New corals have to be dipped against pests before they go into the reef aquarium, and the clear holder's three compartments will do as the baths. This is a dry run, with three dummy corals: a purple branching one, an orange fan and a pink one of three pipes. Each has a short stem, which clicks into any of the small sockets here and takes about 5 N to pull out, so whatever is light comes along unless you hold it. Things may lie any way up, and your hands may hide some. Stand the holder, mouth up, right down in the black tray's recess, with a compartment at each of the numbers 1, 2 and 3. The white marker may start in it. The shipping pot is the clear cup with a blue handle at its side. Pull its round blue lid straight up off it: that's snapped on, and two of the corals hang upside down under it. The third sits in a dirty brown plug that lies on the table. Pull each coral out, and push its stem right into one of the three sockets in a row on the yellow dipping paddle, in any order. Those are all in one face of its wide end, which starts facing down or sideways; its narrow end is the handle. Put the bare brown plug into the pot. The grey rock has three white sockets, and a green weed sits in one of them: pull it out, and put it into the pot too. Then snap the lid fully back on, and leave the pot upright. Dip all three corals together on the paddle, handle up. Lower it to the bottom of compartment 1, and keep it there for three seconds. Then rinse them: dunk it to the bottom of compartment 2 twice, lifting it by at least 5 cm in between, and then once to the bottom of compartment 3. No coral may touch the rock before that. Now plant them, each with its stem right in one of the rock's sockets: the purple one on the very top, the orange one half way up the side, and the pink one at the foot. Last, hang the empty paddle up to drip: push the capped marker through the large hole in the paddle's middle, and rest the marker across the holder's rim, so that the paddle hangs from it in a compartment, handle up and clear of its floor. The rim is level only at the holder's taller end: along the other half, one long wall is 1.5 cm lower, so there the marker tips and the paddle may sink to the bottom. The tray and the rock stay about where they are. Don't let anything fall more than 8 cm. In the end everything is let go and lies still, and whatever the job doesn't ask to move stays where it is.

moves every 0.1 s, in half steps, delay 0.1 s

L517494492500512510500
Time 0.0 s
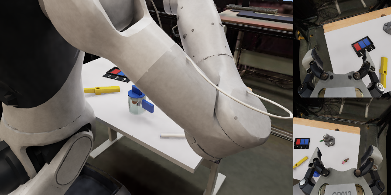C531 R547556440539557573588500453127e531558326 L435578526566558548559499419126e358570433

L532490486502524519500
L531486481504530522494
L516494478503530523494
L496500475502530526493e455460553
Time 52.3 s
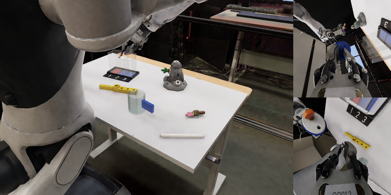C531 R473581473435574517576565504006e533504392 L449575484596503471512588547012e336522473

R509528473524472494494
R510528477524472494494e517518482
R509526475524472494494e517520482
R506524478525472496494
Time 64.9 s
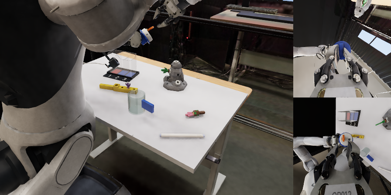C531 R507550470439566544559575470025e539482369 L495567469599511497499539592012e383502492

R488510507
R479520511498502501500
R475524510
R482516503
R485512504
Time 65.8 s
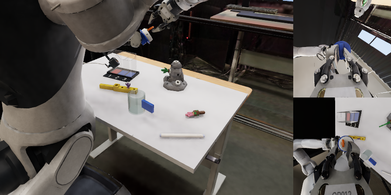C531 R502556473439566544558575469025e538484372 L495567469599511497499539592012e383501492

R489508506
R489508506
R492506503
R497502502501500502474
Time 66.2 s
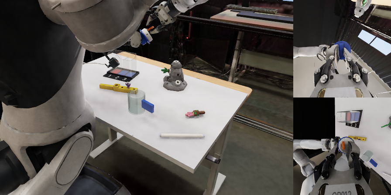C531 R500557474439566544559575469025e538484374 L495567469599511497499539592012e383501492

R498500501501500502474
R497500500498500501485
R497498500500500500495
R498498501500500500495
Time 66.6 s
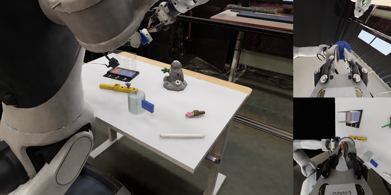C531 R500558474439566544558575469005e538484374 L495567469599511497499539592012e383502492

R497500500500500500495
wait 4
R510492503
R519484505
R529478511
R534478514 L497504502
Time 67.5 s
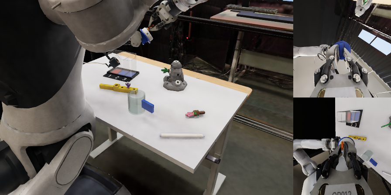C531 R501556474438566543558575469005e537484374 L495566469599510497499539592012e384501492

R520486510 L497504502
R508496504
hold
hold
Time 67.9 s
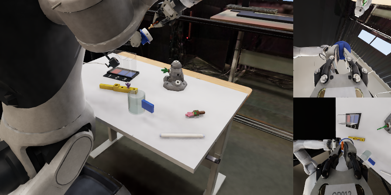C531 R505553476439566544558575469005e537484374 L495567469599510497499539592012e383501492

L497510500488494507490
L496518501474488515490
R514494492506490498495 L496518495468486517490
R525488480512482496495 L496514495468486517490
R511506471518478491495 L496514495468488517490
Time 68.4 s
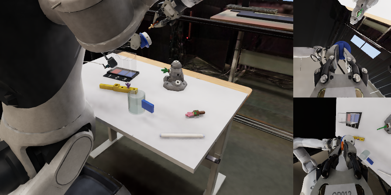C531 R506553474437565542560575474005e538485374 L493571470598522503485554583012e382501492

R484528462520474487495 L498514497468488514490
R462540454519470488495 L499514498468486514490
R462540454520468490495e516518478 L496516495469486516490
R465540454520468490495e517522479 L495514494469486516490
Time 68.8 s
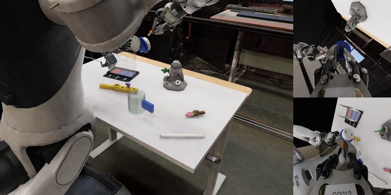C531 R503558467435565539570571498005e540486370 L492576470593535506470569566012e380501492

R461538456521470491495 L494516495468488517490
R459536456520470490495 L493516490468488517490
R462538454520470490495 L490514490469486516490
R463540455520470490495 L488514481469486516490
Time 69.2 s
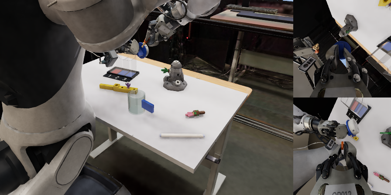C531 R496566458432565534573563525005e542489367 L490580469587549506454577544012e378501492

R463542455519470488495 L483518478469486516490
R465542458519468488495e513528490 L481518472469488516490
R469540463520468490495e514534492 L477520470468488517490
R476542478521470491495 L476518468468486517490e482518499
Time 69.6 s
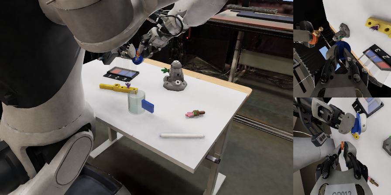C531 R490575450432567528570550550005e544492365 L486585465580560502440578520012e377502492

R481546485521470491495 L474518467469486516490e482520499
R489550496520470490495 L475518464467486516490
R498552504520470490495 L473520465467488516490
R506554518520470490495e501554527 L474518467469488516490
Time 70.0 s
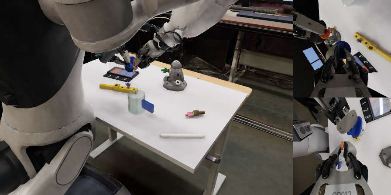C531 R487584447431569523560535572005e545499367 L480589458571570495430571496012e374505492

R511558524520472490495e499562528 L473520468468486517490
R513558530520472490495 L474518467468486517490
R515558529520470490495 L476520468468486517490
R517558532520472490495 L476520468468486517490
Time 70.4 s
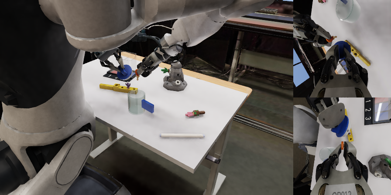C531 R490596452433572518543518588005e544509373 L474593451563576484423558472012e372507492

R517560532520472490495 L474520470469486519490e488524497
R507536520512484496495 L472520471471486518490e485526497
R499510508 L475520471469486516490
Re496480511 L474522470468486517490
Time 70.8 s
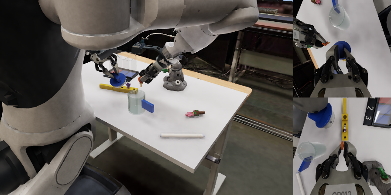C531 R492605456434573516530506595005e542518379 L469597445555579473421539453012e371510491

Re494474515 L474522470468486517490
R506502501 L472522471468486517490
R504502499 L472522471468486517490
L476528476474488515490
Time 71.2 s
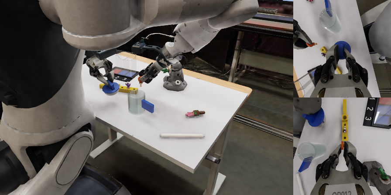C531 R492605456434573516530506595005e541515381 L463601438549577459423516438012e369513491

Re494480512 L483530481481492512490
Re493476513 L485528484485494509490
R504500499 L490516487489496506490e496520495
L495516494e496518495
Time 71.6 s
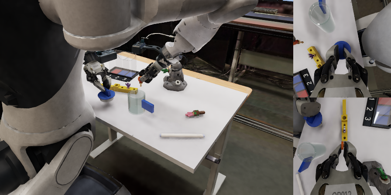C531 R492605456434573516530506595005e540513382 L460606435545575452426502433012e369517490

L500514497
Re491482512 L502516499
Re491478515 L500514497
R504502499 L500514497
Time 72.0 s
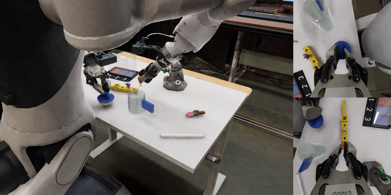C531 R492605456433573516530506595005e540511383 L460609435545575452427500432012e369519489

L500514497
L500512497
Re493488508 L499508498
Re493488508 L498504497
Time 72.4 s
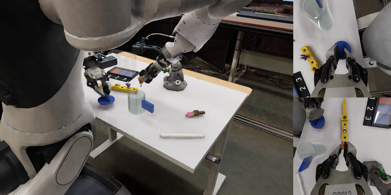C531 R492605456434573516530506595005e539510384 L460611435545575452427500432012e370520489

hold
hold
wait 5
R495500504
R489500506
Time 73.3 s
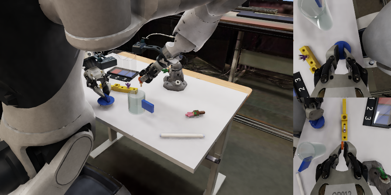C531 R492605456434573516530506595005e538508385 L460612434545575451427500432012e370521489

R489502506
R488502504
R489502506500498497495e486486518
R488502504e485484519
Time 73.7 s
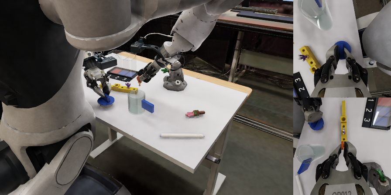C531 R490605458434573516530506595005e537508387 L460612434545575451427500432012e370521489

R490502503
R490502503
R488502504
R488502504
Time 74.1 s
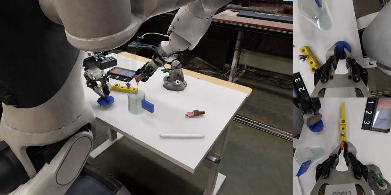C531 R488605459435574516530506595005e535506389 L460612434545575451426500432012e370521489

R486502505e487490515
R486500505e483488518
R492506503
R495510504
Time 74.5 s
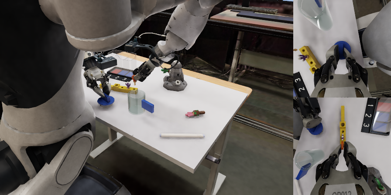C531 R486606460435574516529506595005e533505392 L460612434545575451426500432012e370521489

R494508502
R494510499
R499512498
R499512498e491500512
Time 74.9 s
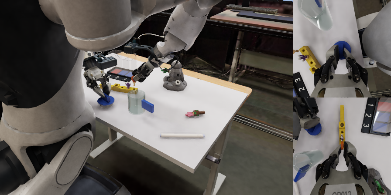C531 R485607461435574516530505595005e532506393 L460612434545575451426500432012e370521489

R499512498e490498513
R502512499
R503510500
R499508498
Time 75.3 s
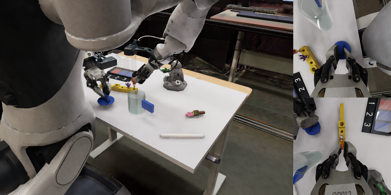C531 R485609461435574516530505595005e531506395 L460612434545575451426500432012e370521489

R498508497
R499508498
R499510498
R499510498e489498511
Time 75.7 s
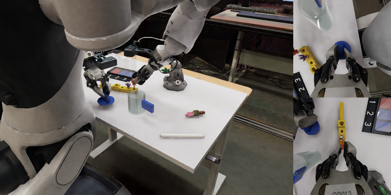C531 R485610461435574516530505595005e531507395 L460612434545575451426500432012e370521489

R500506497e490496510
R503504498
hold
hold
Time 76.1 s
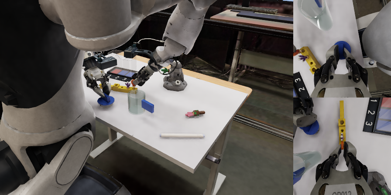C531 R485611461435574516529506595005e529507396 L460612434545575451426500432012e370521489

R499504498
R499508498
R500510500
R503510500
R502506499
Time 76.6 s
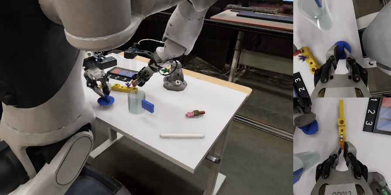C531 R485612461435574516530505595005e529507397 L460612434545575451426500432012e370521489

R501506494
R500508493e493496508
R498510491e492496509
R500510493
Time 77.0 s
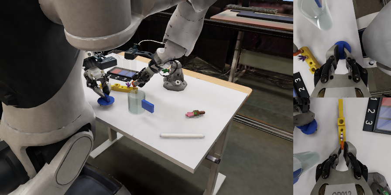C531 R485613461434574517530505595005e529508397 L460612434545575451426500432012e370521489

R502508499
R500506500
R500506497
R499504496
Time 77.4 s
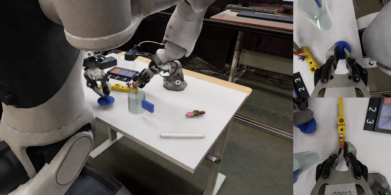C531 R485614461435574516530505595005e528508398 L460612434545575451426500432012e370521489

R499504496
R499504496
R499504496
R499504496
R499504496
R499504496
R499504496
R499504496
R499504496
R498502497499498498517 L500500500500500500524
R498502497499498498517 L500500500500500500524
R496502498500498500513 L500500500500500500520
L500500500500500500505
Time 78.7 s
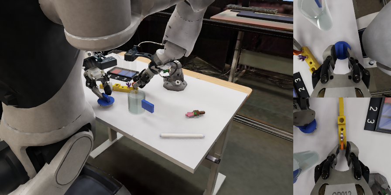C531 R485614461435574516529505596019e528507398 L460612434545575451426500432033e370520489

R509472495 L495490506
R521444491 L488478514
R520450497 L491482515
R535478486505494494506 L489478519
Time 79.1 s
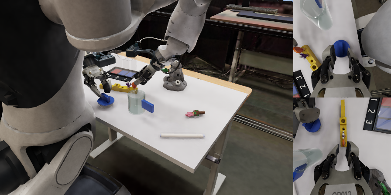C531 R487609460435574515529505596020e529504396 L458610435545575451426500432035e368519489

R551496468506488488506 L483470521
R566496464507488487500 L482464529
R543496477505494494500 L489474519
R542498475502494493505 L497488510
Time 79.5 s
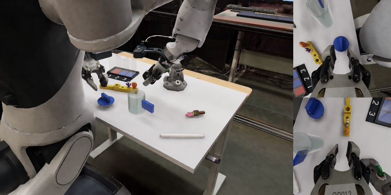C531 R497608454440578514522499598026e532500391 L455604439545575451426500432035e363515489

R551498468504490489505 L500496503
R565498463506488488500 L500498503
R542498475502492493500
R540498474502494493505
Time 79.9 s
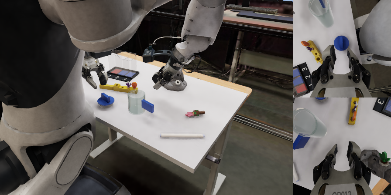C531 R507608448444582512514495599030e535497387 L454603439545575451426500432035e362514489

R553498467503490490505 L501498504
R564500458501490489500 L501498504
R542498475501494492500
R540498474500492493505
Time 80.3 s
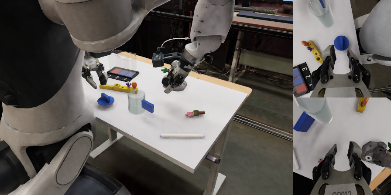C531 R517608441449586509507494600034e537495383 L454603439545575451426500432035e362514489

R550498464500488490505
R564500458500490487500
R542498473500494493500
R538498471498494494505
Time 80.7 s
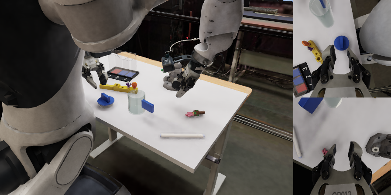C531 R527609434455589505499494600039e538493380 L455603440545575451426500432035e362514489

R550498464498490491505
R559498459497490490500
R542498473497494492500
R536498478498496494500
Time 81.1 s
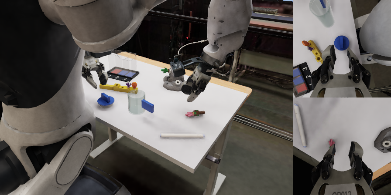C531 R536609427460592500492496600043e539492378 L455603440545575451426500432035e362514489

R533498477498496494500
R531498478498496494500
R525498483
R521498489499498496500
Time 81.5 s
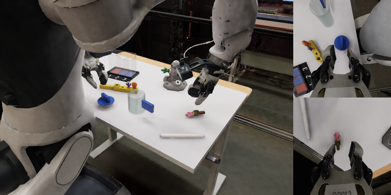C531 R542609422463593497488498599043e539491377 L455603440545575451426500432035e362514489

R517498489
R514496492500498497500
R511498491
R510498493499498498500
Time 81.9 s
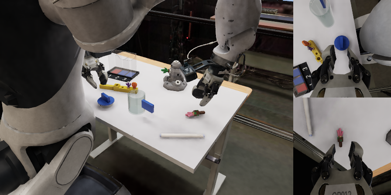C531 R545609420466594496487499599043e539491377 L455603440545575451426500432035e362514489

R510498493
R511498494
R509498498
R506498501
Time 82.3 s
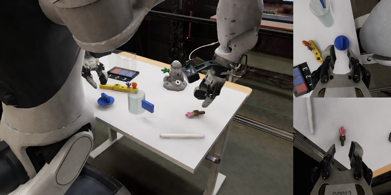C531 R547609419466594495485500599043e539491376 L455603440545575451426500432035e362514489

hold
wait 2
R494516499499498498500
R489530499
R484534499
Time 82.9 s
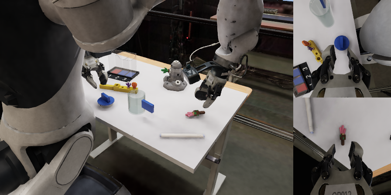C531 R547611418467594495485500599043e539491377 L455603440545575451426500432035e362514489

R488520501
R491516502
R494516502
R492518499
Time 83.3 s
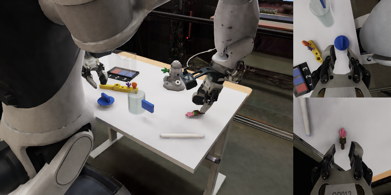C531 R545615418467594495485500599043e540494378 L455603440545575451426500432035e362514489

R493514500
R492512503
R492512503501498502500
R494514502
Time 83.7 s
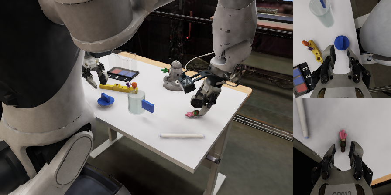C531 R544618418467594494485501599043e540496379 L455603440545575451426500432035e362514489

R494510499
R496506501500500500460
R497502502500500500460
R497500502500500500469
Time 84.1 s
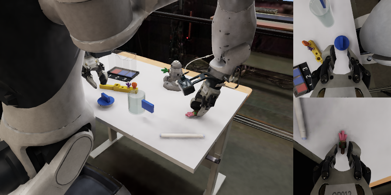C531 R544620418467594495484500599026e540497379 L455603440545575451426500432035e362514489

R497500502500500500479
R497500502500500500479
R498500501500500500479
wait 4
R489462509504504502490 L512476531492488499500
R481422517508508507490 L523450566484476495500
R478432530515514509490 L528446579487474493500
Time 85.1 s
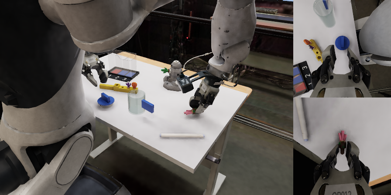C531 R542615419465594497486498599021e540495377 L456600443548572450430497428035e360513488

R473464534517518509490 L524452567489478496500
R466484528516518511490 L522458554489482496500
R466484531517518509490 L521458557489482496500
R467482533517518509490 L520458558488482497500
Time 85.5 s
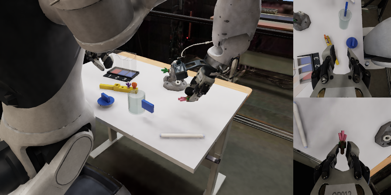C531 R537608426460591512499487599021e541490371 L460590456558566452442491419035e356510487

R466482531516516511490e515506461 L520458558489482496500
R467482533517518509490e517510459 L518458557489480496495e485502494
R466482534519520511490 L518458557489480496495e488504494
R466482531517516512490 L520460555489482496500
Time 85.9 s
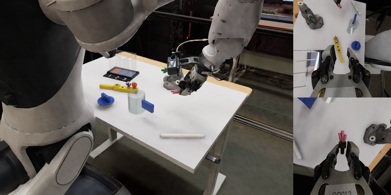C531 R531605432457586528513475596021e544491364 L464581467566560454453485413033e353508486

R466482531516516511490 L520460555488482497500
R466482531517518509490 L520458558488480497500
R465482530517518509490 L518460557490482497500
R468484530517518512490 L518460557490482497500
